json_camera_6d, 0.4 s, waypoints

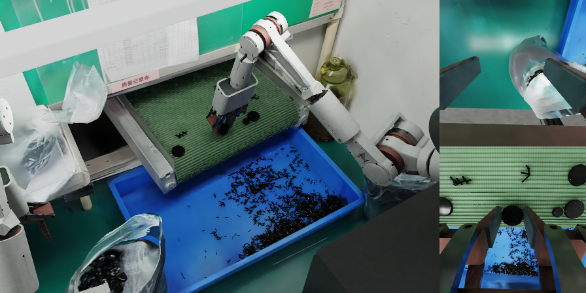R 7 -52 1120, -17 43 89, 84 -41 36, 31. L -347 181 804, 1 66 75, 86 -39 33, 78. Camera 1014, 0 -66 -75
{"right": {"position": [0.007, -0.052, 1.120], "rotation": [-0.524, -0.799, 0.294, 0.836, -0.415, 0.360], "gripper": 0.031}, "left": {"position": [-0.347, 0.181, 0.804], "rotation": [-0.511, -0.644, 0.569, 0.859, -0.394, 0.327], "gripper": 0.078}}

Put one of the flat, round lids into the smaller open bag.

{"right": {"position": [0.061, -0.080, 1.102], "rotation": [-0.447, -0.849, 0.283, 0.888, -0.380, 0.260], "gripper": 0.021}, "left": {"position": [-0.347, 0.181, 0.803], "rotation": [-0.512, -0.645, 0.568, 0.859, -0.394, 0.327], "gripper": 0.078}}
